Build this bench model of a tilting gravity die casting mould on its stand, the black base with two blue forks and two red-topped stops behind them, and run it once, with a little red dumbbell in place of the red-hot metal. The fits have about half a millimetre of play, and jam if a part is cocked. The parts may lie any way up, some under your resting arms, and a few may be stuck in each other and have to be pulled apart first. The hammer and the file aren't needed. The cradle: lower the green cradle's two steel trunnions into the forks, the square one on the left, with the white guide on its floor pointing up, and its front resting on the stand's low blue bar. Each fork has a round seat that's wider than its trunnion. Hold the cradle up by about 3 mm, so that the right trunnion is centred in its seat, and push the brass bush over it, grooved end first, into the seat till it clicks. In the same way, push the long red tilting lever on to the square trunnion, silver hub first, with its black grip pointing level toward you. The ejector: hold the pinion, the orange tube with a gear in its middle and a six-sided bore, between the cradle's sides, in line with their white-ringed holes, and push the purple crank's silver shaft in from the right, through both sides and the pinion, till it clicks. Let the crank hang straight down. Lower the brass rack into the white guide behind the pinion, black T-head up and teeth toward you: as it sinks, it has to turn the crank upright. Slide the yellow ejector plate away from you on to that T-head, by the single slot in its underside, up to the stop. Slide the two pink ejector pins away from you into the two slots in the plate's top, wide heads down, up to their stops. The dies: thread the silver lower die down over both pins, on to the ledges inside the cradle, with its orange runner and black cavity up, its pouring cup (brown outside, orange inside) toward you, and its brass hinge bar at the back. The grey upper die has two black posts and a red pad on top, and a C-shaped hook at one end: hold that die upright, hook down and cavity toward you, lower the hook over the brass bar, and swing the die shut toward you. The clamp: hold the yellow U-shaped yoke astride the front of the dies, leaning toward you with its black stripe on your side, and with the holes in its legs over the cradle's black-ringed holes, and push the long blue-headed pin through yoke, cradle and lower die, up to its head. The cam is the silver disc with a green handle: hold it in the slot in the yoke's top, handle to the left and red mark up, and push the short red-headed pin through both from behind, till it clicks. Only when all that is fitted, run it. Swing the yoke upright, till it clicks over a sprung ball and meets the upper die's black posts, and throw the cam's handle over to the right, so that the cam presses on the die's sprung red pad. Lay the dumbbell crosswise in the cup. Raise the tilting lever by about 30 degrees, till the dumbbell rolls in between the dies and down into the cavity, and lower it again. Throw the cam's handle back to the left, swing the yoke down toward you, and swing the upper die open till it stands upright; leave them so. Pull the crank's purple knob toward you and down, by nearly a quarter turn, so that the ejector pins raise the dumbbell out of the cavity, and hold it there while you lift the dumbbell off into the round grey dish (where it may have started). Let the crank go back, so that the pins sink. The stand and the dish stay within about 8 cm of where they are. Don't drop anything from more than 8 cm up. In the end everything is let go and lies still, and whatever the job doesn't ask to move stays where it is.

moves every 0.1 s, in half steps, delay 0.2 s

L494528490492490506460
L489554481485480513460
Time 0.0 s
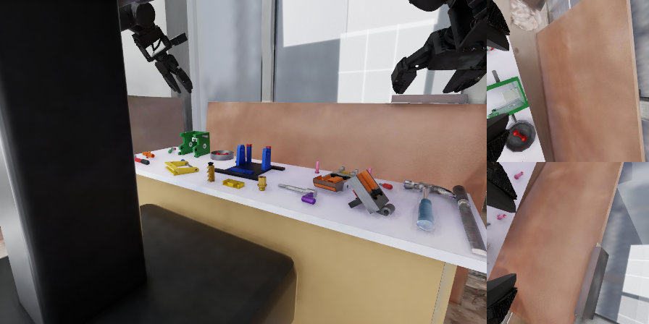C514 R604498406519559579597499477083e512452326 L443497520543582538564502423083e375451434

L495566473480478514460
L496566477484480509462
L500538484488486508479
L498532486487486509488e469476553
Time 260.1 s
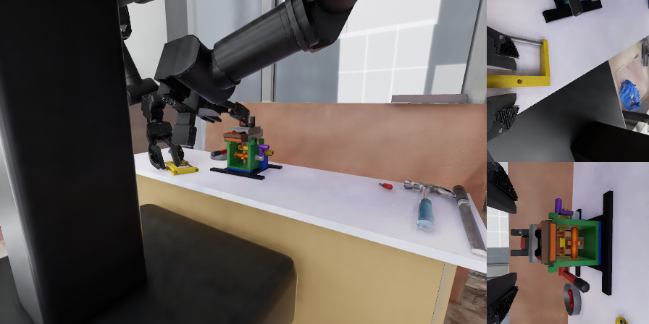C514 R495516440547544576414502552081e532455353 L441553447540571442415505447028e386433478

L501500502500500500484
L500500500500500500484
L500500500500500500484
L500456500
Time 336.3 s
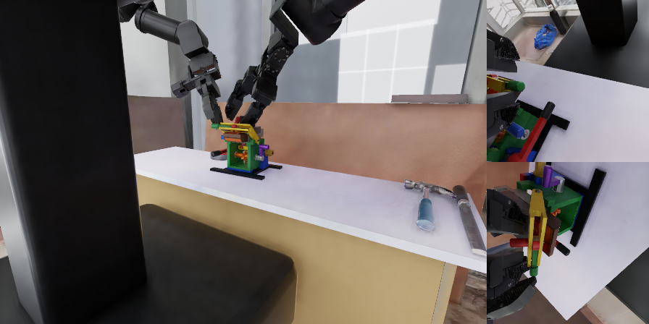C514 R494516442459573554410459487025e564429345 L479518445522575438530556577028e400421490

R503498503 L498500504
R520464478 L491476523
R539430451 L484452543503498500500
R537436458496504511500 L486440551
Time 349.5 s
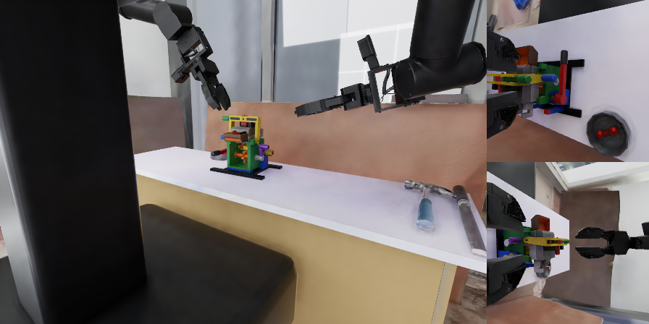C514 R537508429417527548551504586035e563432354 L484507462542586471549505587028e385411490

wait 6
L502504499
L503508497
L505512496
L505512496
L505510496
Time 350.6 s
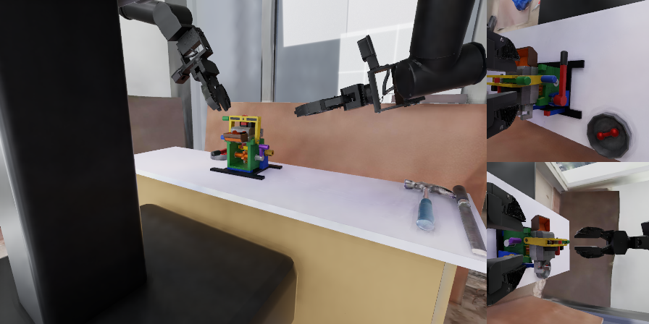C514 R537508429417527548551504586035e563432354 L484508461542586470550505586028e385412490

L505510496
L507510496503500500500
L507512496
L505512496
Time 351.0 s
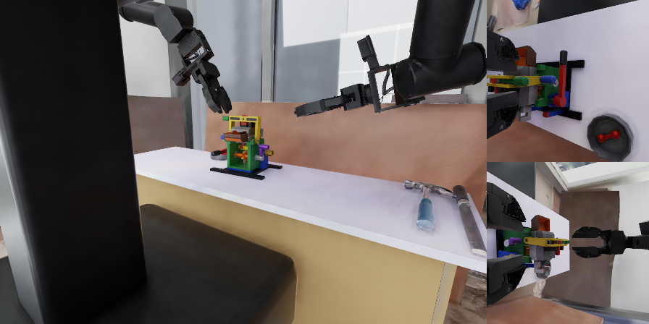C514 R537508429417527548551504586035e563432354 L485510460542586471550505587028e386413490

L503512497
L505510496
L507510496
L506512498
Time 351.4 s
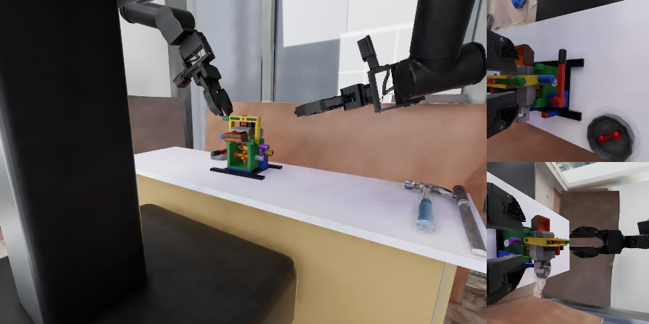C514 R537508429417527548551504586035e563432354 L486512460542586471550504587028e388414490

L506512498
L505512496
L506510495
L506510495
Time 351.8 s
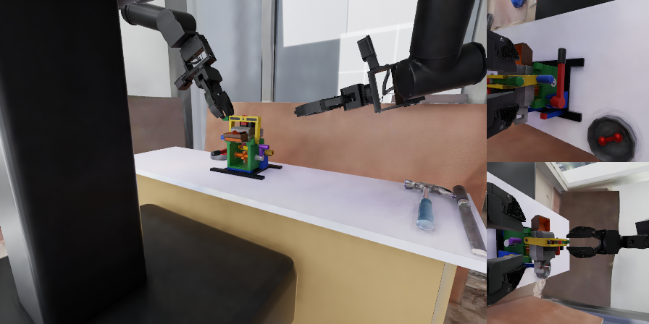C514 R537508429417527548551504586035e563432354 L487514459542586471550504587028e389415490

L507512496501500502500
L506512498
L503508497
L502506499
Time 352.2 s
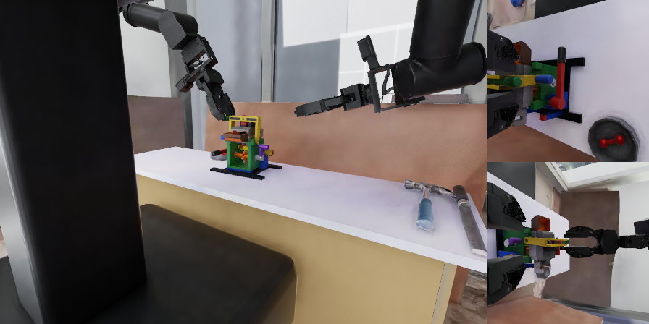C514 R537508429417527548551504586035e563432354 L488516458542586472550504586028e391417490

hold
hold
hold
hold
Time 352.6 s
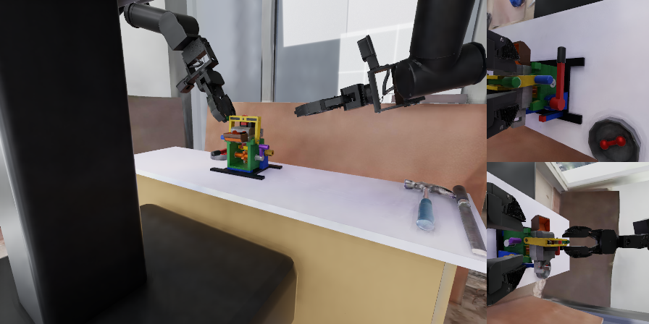C514 R537508429417527548551504586035e563432354 L488517458542586472550504586028e392417490

L498500501500500500494
L498500501500500500494
L500500500500500500488
L500500500500500500488
L498500501500500500488
L498500501500500500491
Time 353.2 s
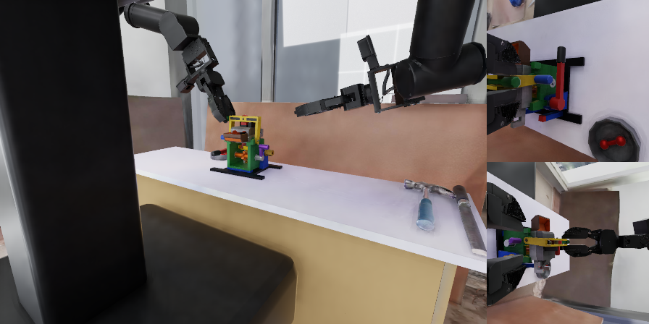C514 R537508429417527548551504586035e563432354 L488517458541587472550504586019e392417490

L500500500500500500492
L500500500500500500495
L498500501500500500495
L498500501500500500504
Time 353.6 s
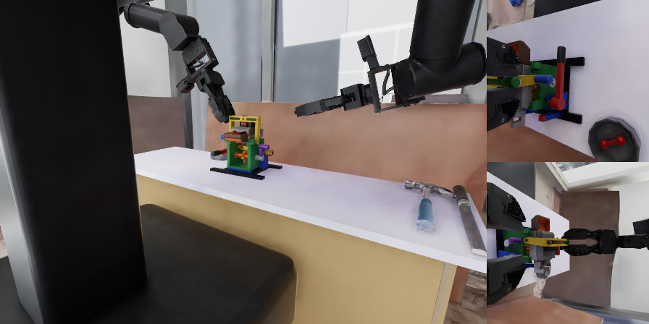C514 R537508429417527548551504586035e563432354 L488517458542587472550504586015e392417490

hold
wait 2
L502482499503500503500
L504462499504500505500
L515452496504500505500
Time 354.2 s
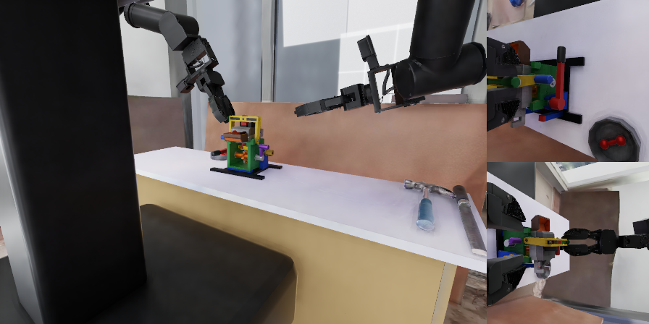C514 R537508429417527548551504586035e563432354 L488517458541587472550504587015e392417490

L522450495504500505500
L529452491504502505500
L535452486504502502500
L541456481504502502500
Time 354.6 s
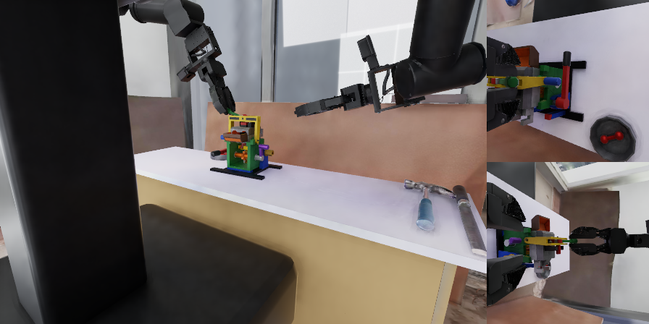C514 R537508429417527548551504586035e563432354 L489509457536590475549505587015e396415492

L544460478503502503500
L550466476503502503500
L549472474503502503500
L552480472501502502500
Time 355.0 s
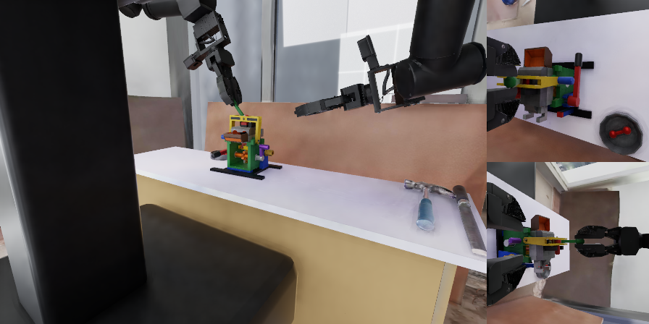C514 R537508429417527548551504586035e563432354 L494503454531592478549504587015e407416493

L552486472503500503500
L549494471503500503500
L548500470503502503500e570496490
L542510472504502505500e569488489
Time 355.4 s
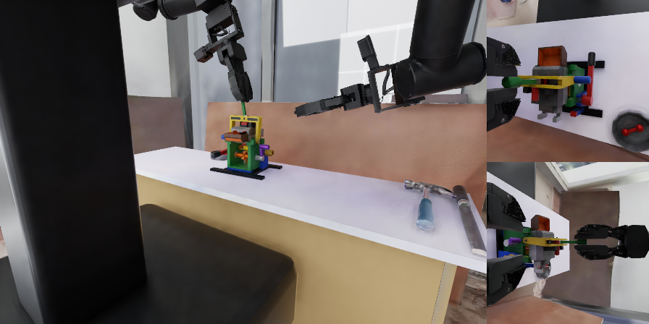C514 R537508429417527548551504586035e563432354 L503500450528594480549504587015e420418492

L539516475504502505500
L535524476502500506500
L532528478502500506500
L526534481504500507500e553492482
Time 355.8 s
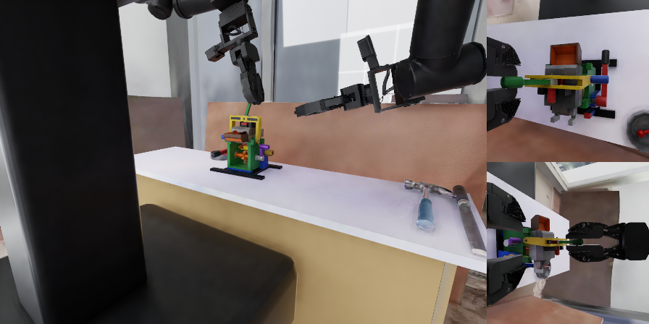C514 R537508429417527548551504586035e563432354 L511503445524595483550503587015e433418489

L521538482504500507500e551488483
L514542488504502507500
L506546492504502507500
L502544496505500506500
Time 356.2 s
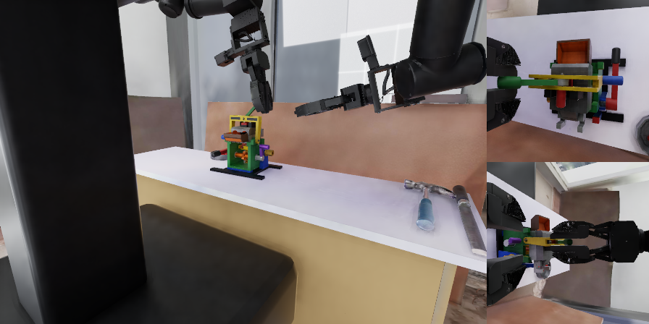C514 R537508429417527548551504586035e563432354 L517509442520597485550503587015e443418484

L497540497
L496534498
L494520500
L496516498e507498496
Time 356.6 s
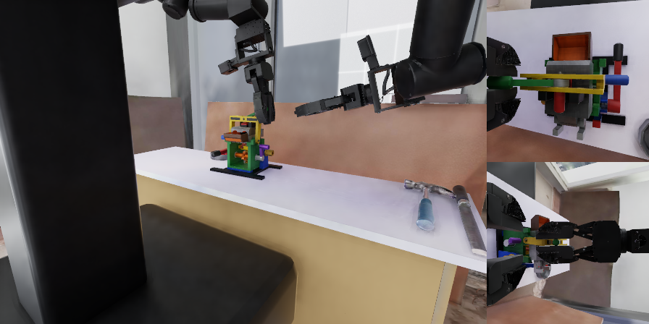C514 R537508429417527548551504586035e563432354 L518517441518598487550503587015e448420481

L494520500e509500495
L493518501
L493516501
L493518501
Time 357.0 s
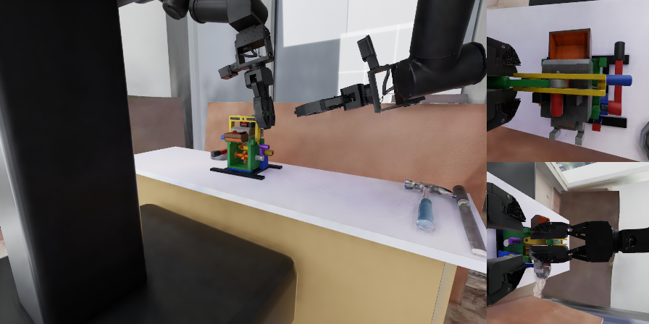C514 R537508429417527548551504586035e563432354 L518520440518598487550503587015e448420480

L493518501
L493516501
L494512500
L494508500
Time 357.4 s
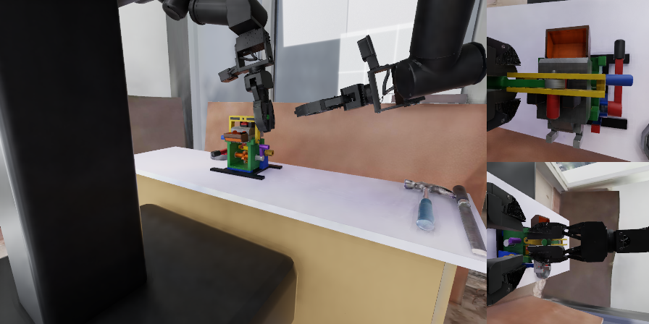C514 R537508429417527548551504586035e563432354 L518522441518598487550503587015e448421480

L494506500
L494504500
L494504500
L494504500
L494504500
L494504500
L496502501
L496502501
L496502501500500503515
L496502501500500503515
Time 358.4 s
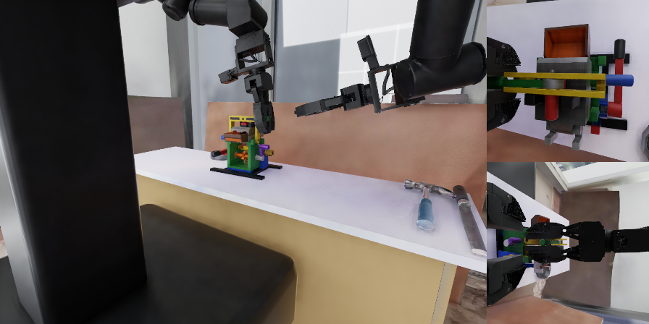C514 R537508429417527548551504586035e563432354 L518523440518598487550503587015e448421479

L500500500501500502511
L502498499500500500505
L505496496
L505496496
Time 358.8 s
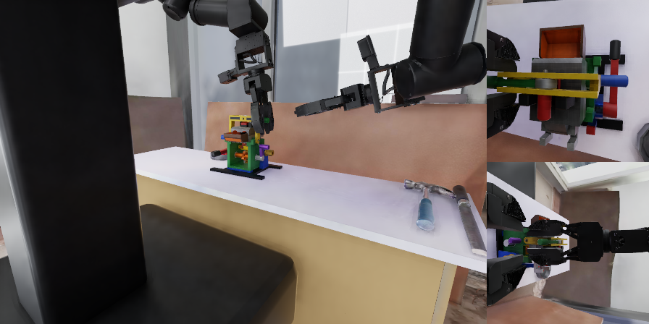C514 R537508429417527548551504586035e563432354 L517524441516598488549503587028e449421479

L505496496
L500454503
L495412507499500496500
L489402533502494493500
L472414547502490496500
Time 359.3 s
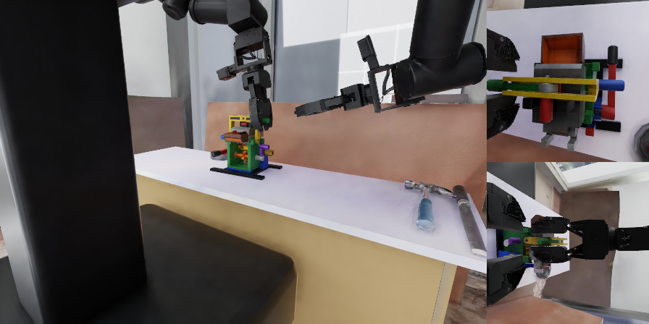C514 R537508429417527548551504586035e563432354 L515519440515598487550504587029e447420481

L463450558500488497500e447462545
L465478561500488497500e444464539
L460494561502488499500
L460504555502488499500
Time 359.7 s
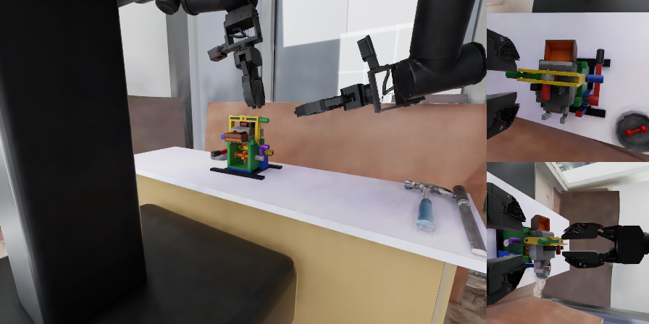C514 R537508429417527548551504586035e563432354 L509505449519597488544503590029e438414489

L460512555500486497500
L462514554500486497500
L459520553500488500500
L460526552500488500500
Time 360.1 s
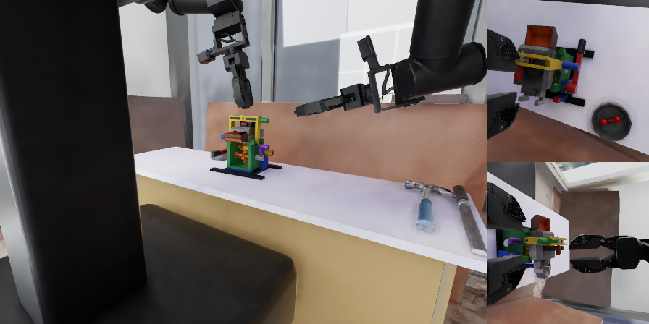C514 R537508429417527548551504586035e563432354 L501507461521597491535501594029e426411494

L462528551502488499500
L462532545502488499500
L464536547500488500500
L464536544500490500500
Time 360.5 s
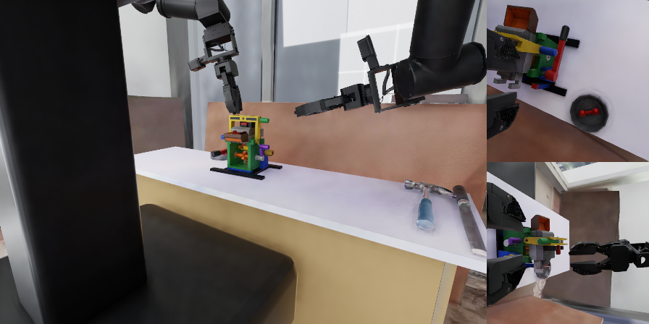C514 R537508429417527548551504586035e563432354 L493512472523597493527501596029e415412495

L466538547502490499500
L465544545500490500500
L464544544500490500500
L467546541502490499500
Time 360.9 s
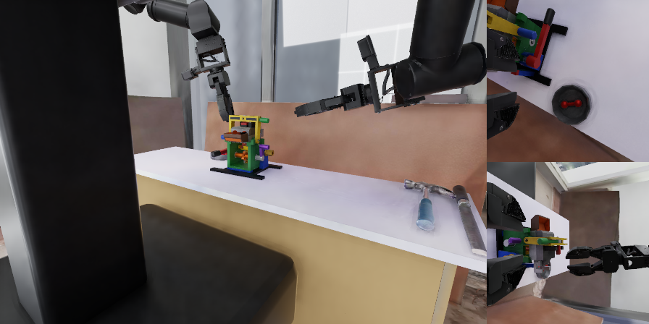C514 R537508429417527548551504586035e563432354 L487520481524597495520501598029e408413495

L468550540500490500500
L469548534500490500500
L481528524500494500500
L485524516500496500500
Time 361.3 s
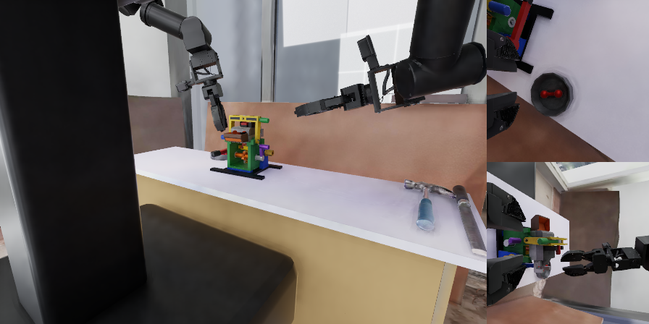C514 R537508429417527548551504586035e563432354 L480529489525597496513500599029e403415493

L491524518
L485526516500496500500
L489522515
L492516512500496500500
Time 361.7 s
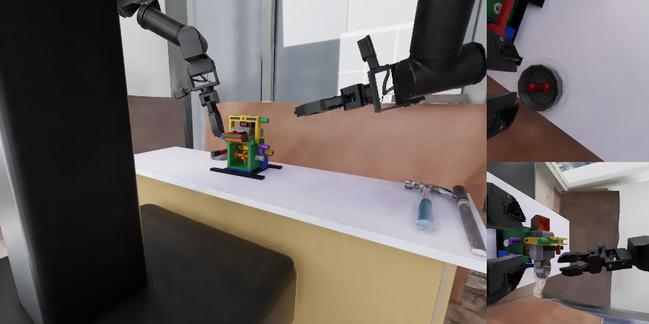C514 R537508429417527548551504586035e563432354 L477535492525597497510500599029e402417492

L495512510
L498510507
L498510507
L497508505
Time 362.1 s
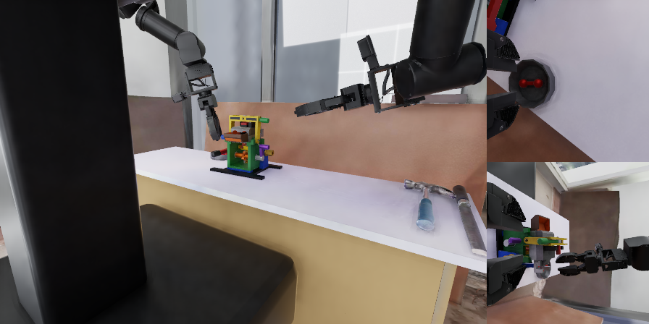C514 R537508429417527548551504586035e563432354 L476538495525597497508501600029e401418492

L498508504500498500500
L500508506
L503504503
L504500502
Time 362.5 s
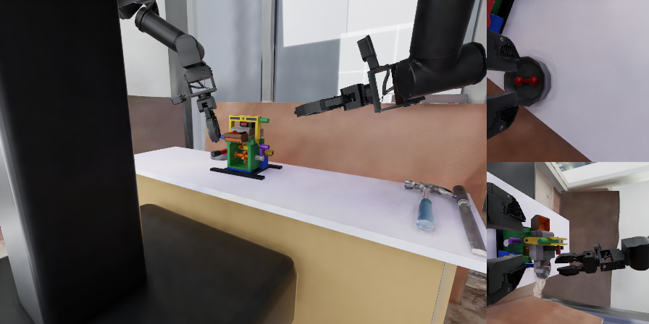C514 R537508429417527548551504586035e563432354 L474540496525597498507501600029e401418492

L504498502
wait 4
L506504500502500499494
L506508500502500499494
L505510496
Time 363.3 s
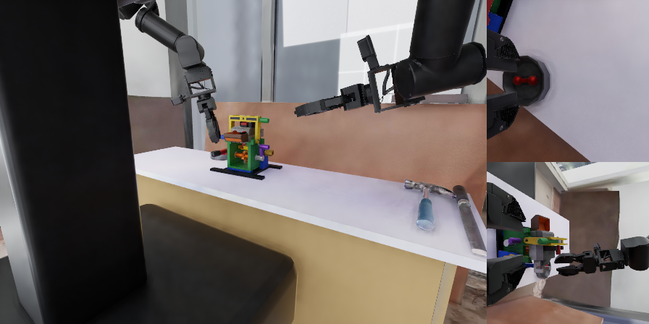C514 R537508429417527548551504586035e563432354 L475540496525597498507501600028e402419491

L504510499
L504510499
L503512497
L505512496
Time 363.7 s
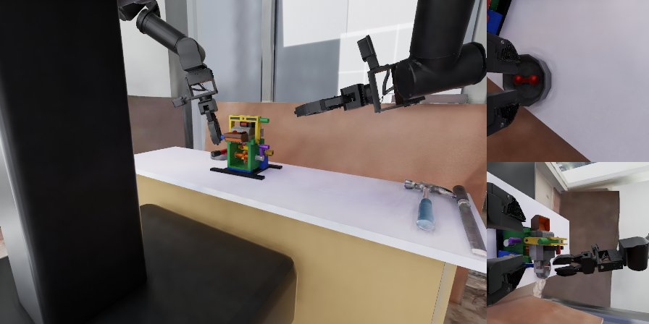C514 R537508429417527548551504586035e563432354 L476542496526597498507500600024e403420491

L505512496
L503512497499498498500
L502512496
L503512497
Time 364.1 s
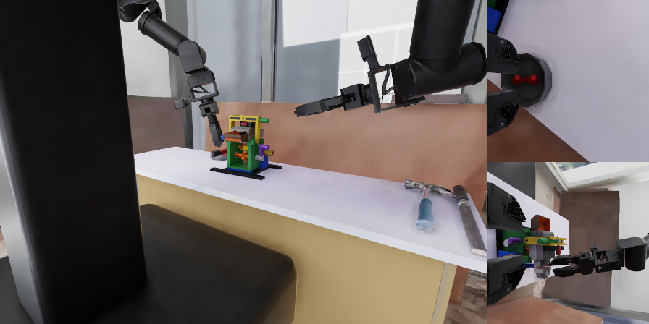C514 R537508429417527548551504586035e563432354 L477544496526597498507500600024e404421490

L507510496
L504506499
L502508499
L503510500
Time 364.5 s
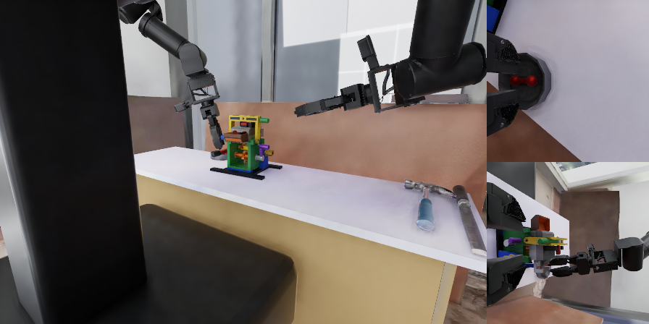C514 R537508429417527548551504586035e563432354 L478546495526596498506500600024e406423490

L503512497
L503512497
L502512496
L500512497
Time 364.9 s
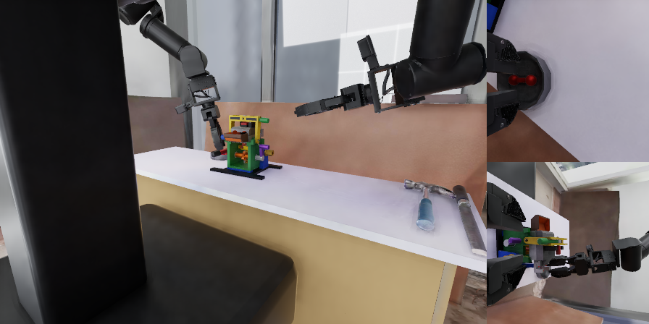C514 R537508429417527548551504586035e563432354 L479548496527596498506500600024e407424489

L500514497
L500514497
L500512497
L500512497
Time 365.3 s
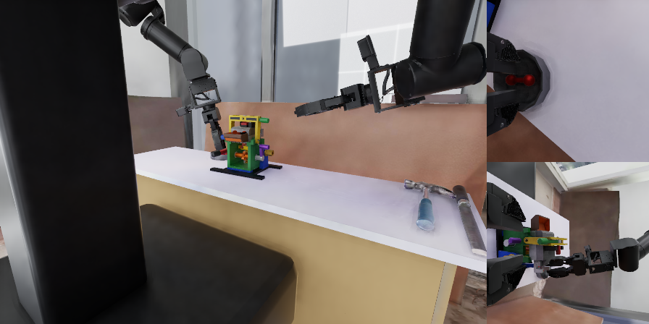C514 R537508429417527548551504586035e563432354 L479550496527596498506500600024e408425488

L500514497
L500514497
L500510497
L497506497
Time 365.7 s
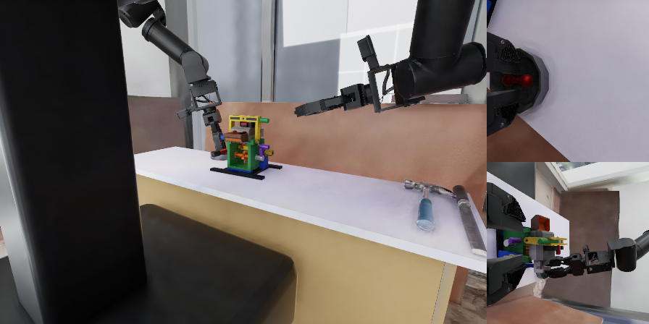C514 R537508429417527548551504586035e563432354 L480552496527596498506500600024e410426488

L497502497
hold
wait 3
L499502498500500500476
L497502500500500500476
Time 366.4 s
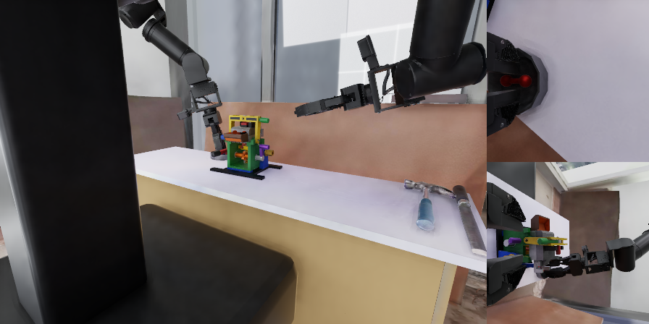C514 R537508429417527548551504586035e563432354 L480553495527596498506500600024e410427487

L497500500500500500485
L498500501500500500493
L498500501500500500493
L500500500500500500493
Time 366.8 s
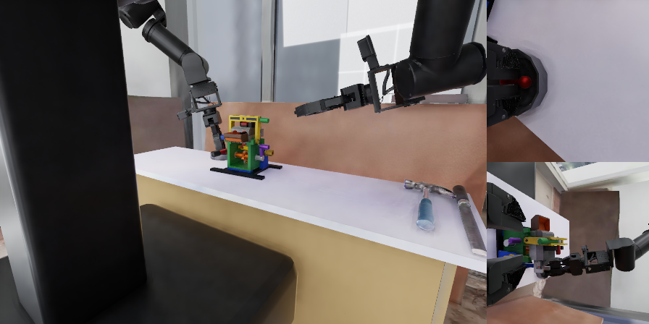C514 R537508429417527548551504586035e563432354 L480553495527596498506501600007e409426488

L500456500
L498410501
L508430509
L511474509
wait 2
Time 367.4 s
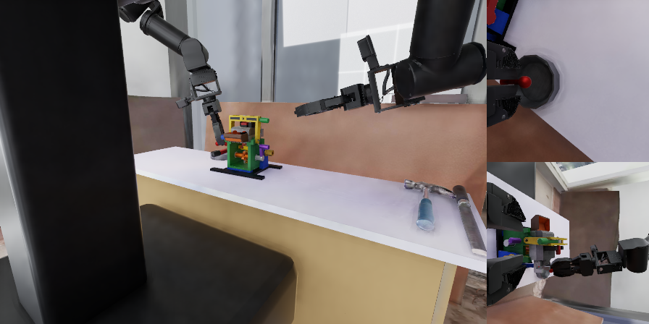C514 R537508429417527548551504586035e563432354 L480542495527596498506501600007e405421491

hold
R489506496498496491500 L504472489500502500493
R478512493494490484500 L506446474500506500493
R476508494493490482500 L515430471500508497493
R486502499497494490500 L511456485
R485502497497494490500 L510458484502506499493
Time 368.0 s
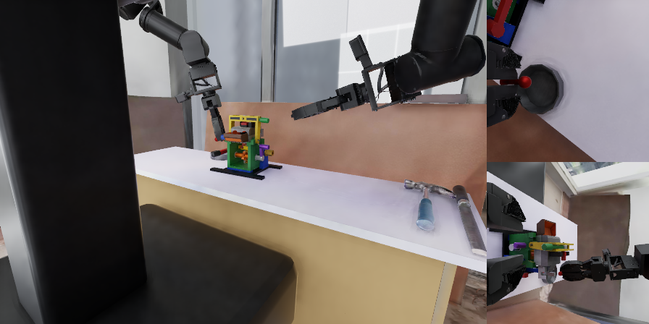C514 R534511428417535544547503588035e566429353 L480536491526597497509501600007e404418492

R481512493494492484500 L508448472501508502493
R476508494496490483500 L517434464500508500493
R485502497497494490500 L513458481
R485502497497494490500 L513462478500506497493
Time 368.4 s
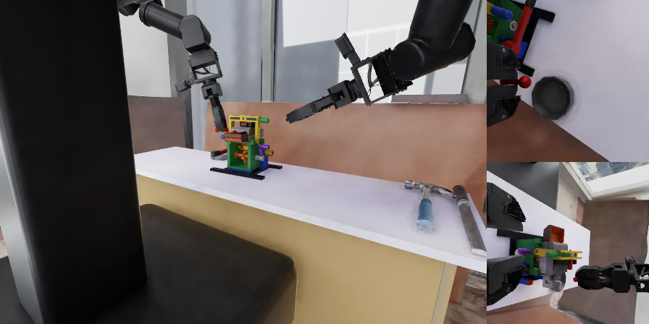C514 R530513426419545537542501591035e569423351 L481526485525597496514501599007e403414494

R481512493494492484500 L509454464502510499493
R475508495494490481500 L516444455500512497493
R483502499497494490500 L514464473499508498493
R494496502 L514470470500508500493
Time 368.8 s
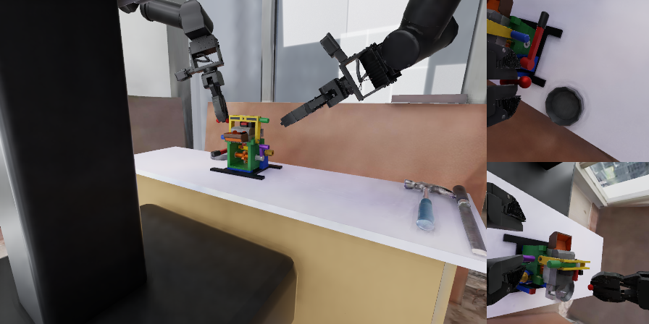C514 R526516425422555531537501593035e571419350 L483517478525597494519501598007e403412495

L515464453502512499493
L522456439500516497493
L514472464500508500493
L519480460500510500493
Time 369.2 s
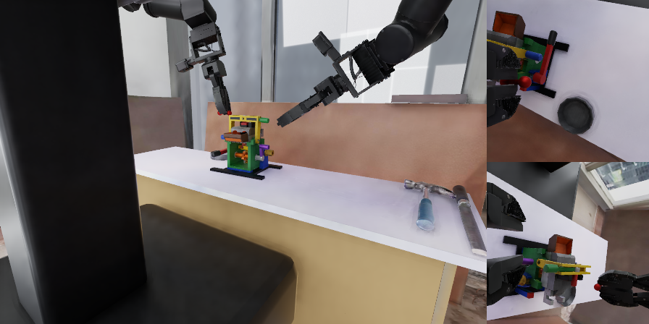C514 R524516425423557529536500593035e571418349 L485510470525597493527501596007e406410495

L519484445500514500493
L523482428499516498493
L515488456500510497493
L514504454499512498493
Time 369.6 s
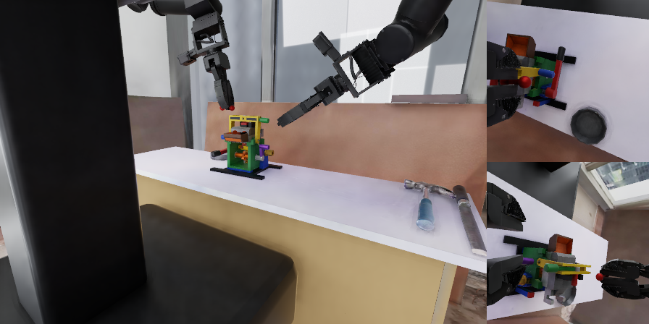C514 R524516425423557529536500593035e571418349 L488506460524597491534501594007e411411495

L517516443500514500493
L515518432500516500493
L506514455498510501493
L505520469500506503493
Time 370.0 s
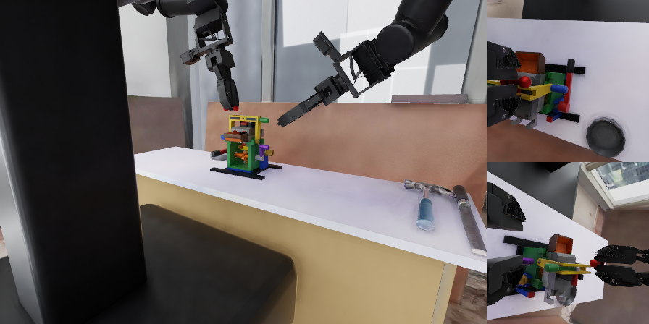C514 R525516425423557529536500593035e571418349 L492507449524596488543500590007e418414494

L506526476501506502493
L505524472500506500493
L503520479
L506516482500504500493
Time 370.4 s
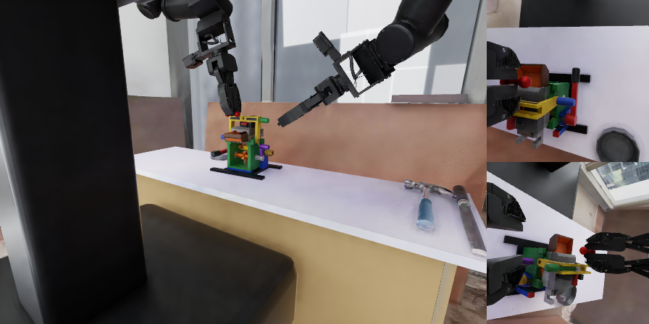C514 R525516425423557529536500593035e571418349 L493511442522597487548500588007e424417492

L505514488
L504510489
L502510490500502500493
L504510489
